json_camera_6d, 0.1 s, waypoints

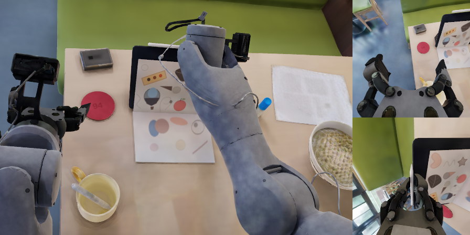R 53 -184 910, 0 -23 97, -8 97 23, 7. L -242 -31 674, -14 -45 88, 97 11 21, 121. Camera 840, 23 -47 -85
{"right": {"position": [0.053, -0.184, 0.910], "rotation": [0.997, 0.080, 0.017, -0.082, 0.970, 0.228], "gripper": 0.007}, "left": {"position": [-0.242, -0.031, 0.674], "rotation": [0.186, -0.888, -0.420, 0.973, 0.106, 0.207], "gripper": 0.121}}

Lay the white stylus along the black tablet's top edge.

{"right": {"position": [0.053, -0.183, 0.910], "rotation": [0.997, 0.079, 0.018, -0.082, 0.971, 0.226], "gripper": 0.000}, "left": {"position": [-0.242, -0.031, 0.674], "rotation": [0.186, -0.888, -0.420, 0.973, 0.106, 0.207], "gripper": 0.121}}
